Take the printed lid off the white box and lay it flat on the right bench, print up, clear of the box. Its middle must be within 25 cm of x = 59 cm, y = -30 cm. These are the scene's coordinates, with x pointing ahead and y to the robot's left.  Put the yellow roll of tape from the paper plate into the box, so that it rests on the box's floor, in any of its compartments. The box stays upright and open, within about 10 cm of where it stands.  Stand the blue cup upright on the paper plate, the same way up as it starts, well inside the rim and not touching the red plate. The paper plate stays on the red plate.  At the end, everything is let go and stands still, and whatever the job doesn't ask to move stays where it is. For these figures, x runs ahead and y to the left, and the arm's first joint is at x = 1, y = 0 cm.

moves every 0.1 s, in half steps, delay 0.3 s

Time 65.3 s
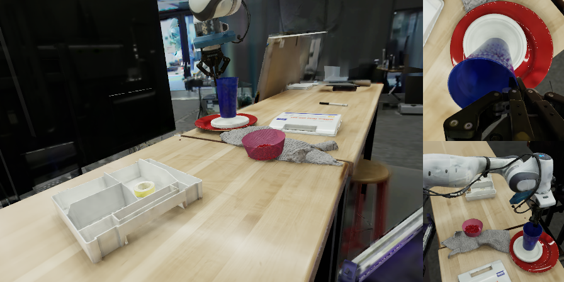C519 R502520484510599514401511492004e579449388

R502492497
hold
hold
R500504497
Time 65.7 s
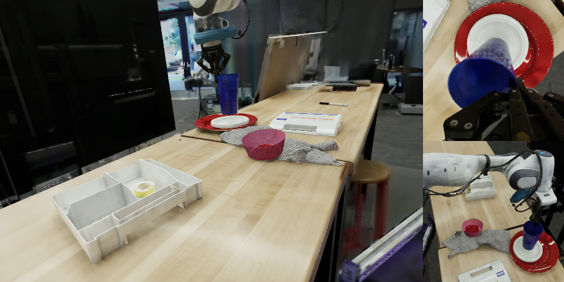C519 R503518484511599513401512490004e579449388

hold
hold
R500502497
hold
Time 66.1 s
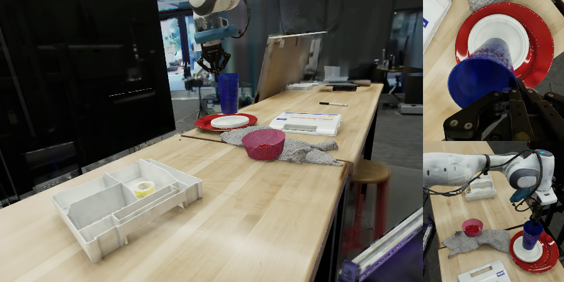C519 R503518484511598513401513490004e579449388

hold
hold
hold
hold
hold
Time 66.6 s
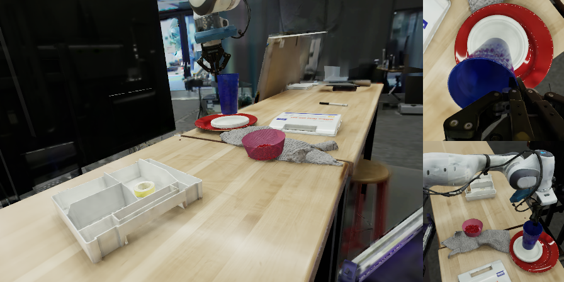C519 R503518484511599512401512490004e579449388

R500512500
R499524502
R498540503
R495550507
R494550508
R495544507
R495534507
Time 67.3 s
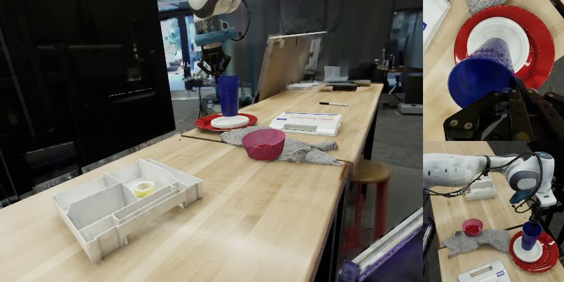C519 R503522483511599511401513489004e579450388

R497526505
R497516505
R497508505
R498508506
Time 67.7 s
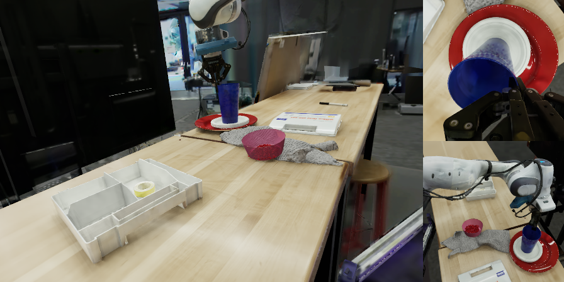C519 R503528483511599511401513488004e578451389

R499508504
R498506503504504501540
R498506503504504501540
R499506504504504501540
R499502504504504501540
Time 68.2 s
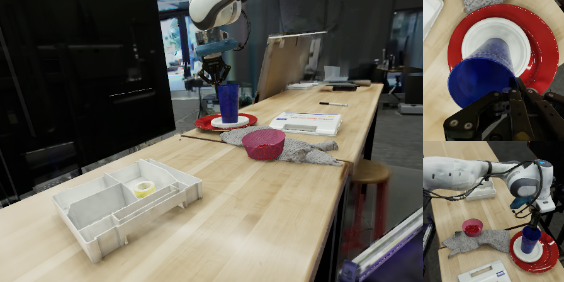C519 R502528484511599511401512488005e578451389

R499488504504504501540
R498474503503502500531
R494438501503502500522
R492406501501502498513
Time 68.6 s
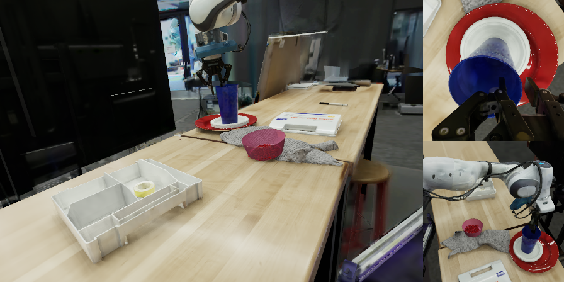C519 R502529484510599512401512489042e578451389

R490388498
R489386495
R489412495
R491438496
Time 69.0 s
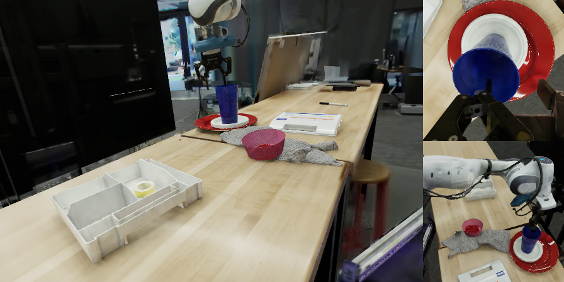C519 R501520484510599513401511491064e578451388

R493468500
R494486501
R495496504
R496500502
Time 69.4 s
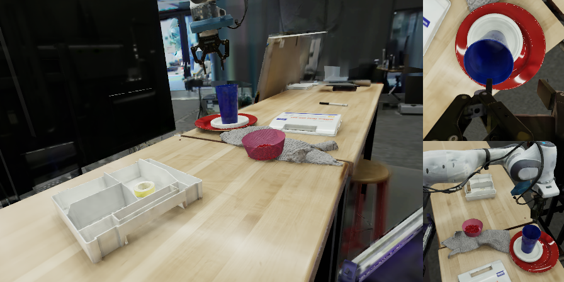C519 R500508483510599514401511492064e577451388

R496498502
R497496500
R496494502
R497492505
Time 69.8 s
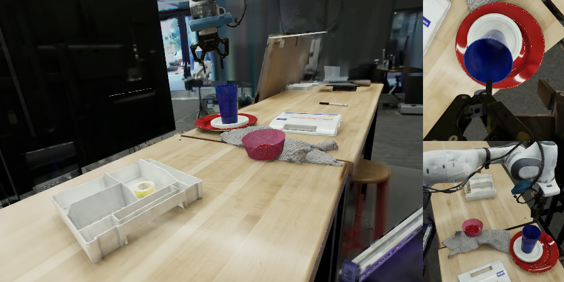C519 R500509484511599513401512492064e576452388

R499492504
R500494503
hold
hold
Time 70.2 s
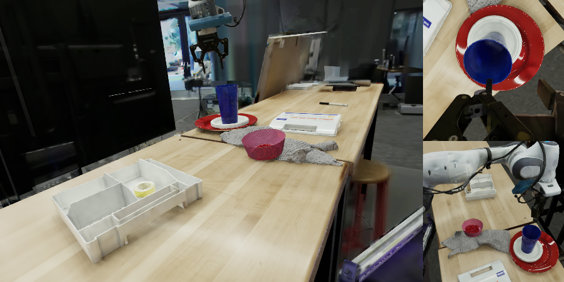C519 R499508484511599512401512490064e575453389

hold
hold
hold
hold
